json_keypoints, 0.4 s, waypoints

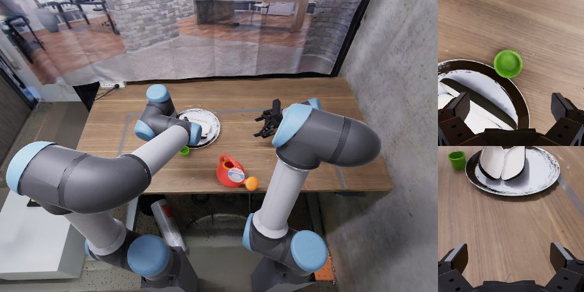R 577 -156 99, 15 77 -62, 98 -20 0, 85. L 510 206 134, 9 -9 -99, -30 95 -11, 85. Camera -173 30 1054, 56 -1 -83, -2 -100 -1
{"right": {"points": [558.7, -248.4, 173.9, 525.8, -146.1, 99.0, 628.7, -166.7, 99.2]}, "left": {"points": [499.1, 217.3, 253.2, 493.8, 255.9, 128.2, 525.4, 156.7, 140.1]}}

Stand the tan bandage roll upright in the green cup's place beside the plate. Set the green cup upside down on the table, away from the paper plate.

{"right": {"points": [484.7, -402.3, 181.9, 453.1, -304.5, 100.7, 555.5, -327.6, 100.8]}, "left": {"points": [500.5, 185.5, 237.1, 491.5, 237.0, 117.1, 509.2, 133.9, 117.1]}}
